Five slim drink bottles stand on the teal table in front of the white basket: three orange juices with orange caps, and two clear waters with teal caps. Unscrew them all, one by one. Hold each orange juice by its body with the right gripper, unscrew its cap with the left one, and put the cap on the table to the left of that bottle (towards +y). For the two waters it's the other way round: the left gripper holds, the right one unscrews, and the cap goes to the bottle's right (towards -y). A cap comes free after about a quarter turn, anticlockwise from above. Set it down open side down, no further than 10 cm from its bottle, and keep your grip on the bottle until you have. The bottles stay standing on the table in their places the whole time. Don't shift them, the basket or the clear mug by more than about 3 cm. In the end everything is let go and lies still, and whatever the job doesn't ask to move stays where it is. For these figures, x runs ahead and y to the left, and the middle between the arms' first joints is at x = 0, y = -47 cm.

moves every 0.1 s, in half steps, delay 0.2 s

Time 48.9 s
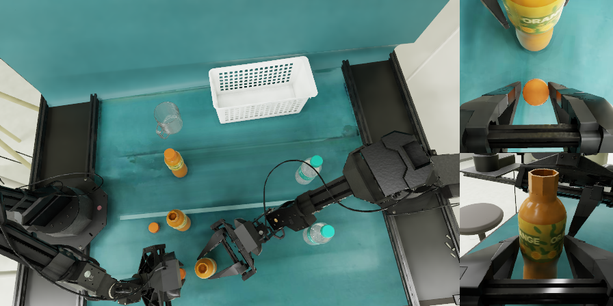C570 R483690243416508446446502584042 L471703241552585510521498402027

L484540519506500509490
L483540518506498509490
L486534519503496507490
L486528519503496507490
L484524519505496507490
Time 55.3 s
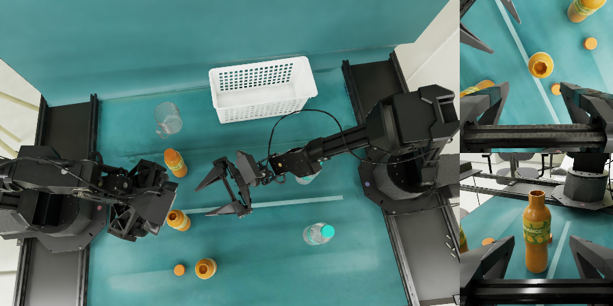C570 R481677285409510460460501592055 L465657278533594492465504406055

R493536557500508494500 L509484559496522495500
R495534562498508494500 L507488566496520495500
R496534564498508494500 L506490567495524493500
R497536562498506494500 L505492569497524493500
R499536565498506494500 L502494573496524491500
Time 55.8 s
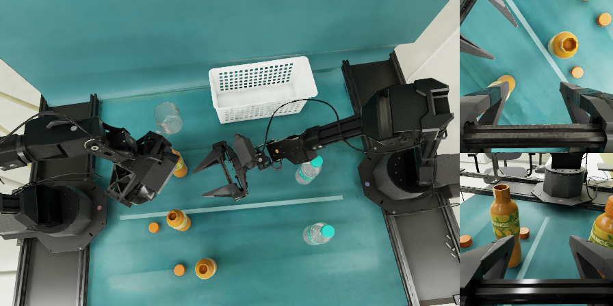C570 R479679297407510465465501594055 L463658292529594484447502415055

R501538562498506494500 L502494568496524491500
R502536558498508494500 L500496565494520491500
R502534547496506495500 L505496554497518493500
R500532526496504495500 L508490531499510492500
R500530522 L510488524499510492500
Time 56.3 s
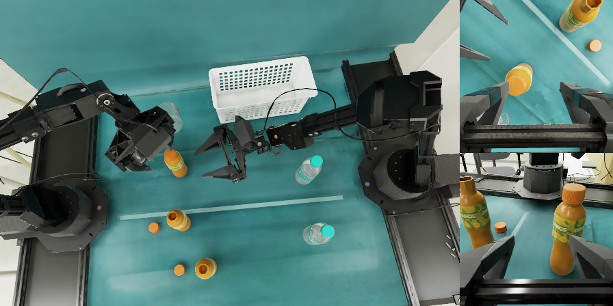C570 R479680308405510469469501595055 L460661306527593476434500425055

R502530521 L510488524501512491500
R503530524498504494500 L508488529501510491500
R503532524498504494500 L508488525501508491500
R501530519498502494500 L508488520501506493500
R501530519 L510488520501506493500
